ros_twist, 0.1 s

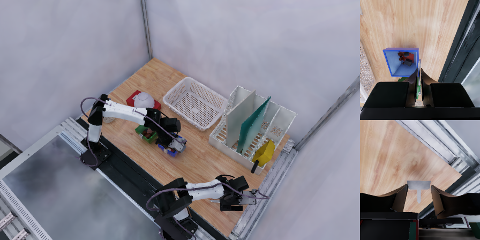R 205 -443 54, 20 -30 -93, -83 -55 0, 65. L 221 -49 130, 5 -36 -93, -99 -10 -1, 4. Camera -169 -454 1235, 43 35 -84, 63 -78 0

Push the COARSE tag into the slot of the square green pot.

right_twist: {linear: {x: 0.000, y: 0.000, z: 0.000}, angular: {x: 0.00, y: 0.00, z: 0.00}}
right_gripper: {position: 0.024}
left_twist: {linear: {x: 0.001, y: -0.001, z: -0.023}, angular: {x: 0.00, y: 0.00, z: 0.00}}
left_gripper: {position: 0.000}
